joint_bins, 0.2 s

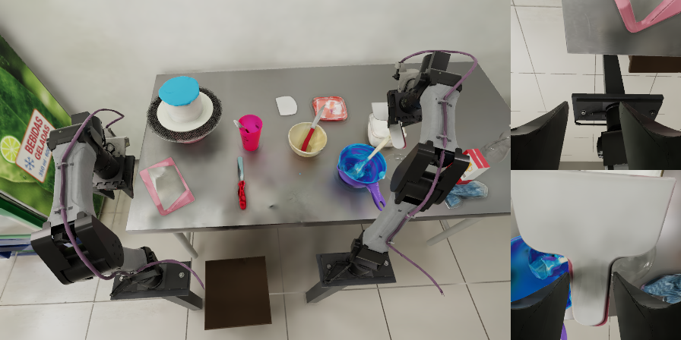R joints -23 106 108 -64 -6 -22, 390 -472 211, 47 -9 -88, -2 -100 9, 43. L joints 16 79 75 -80 2 15, 201 371 180, 13 0 -99, 2 -100 0, 50. Camera -169 12 890, 51 -3 -86, -6 -100 0

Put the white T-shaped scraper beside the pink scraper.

139 121 118 126 132 138 0 128 128 128 128 128 128 146
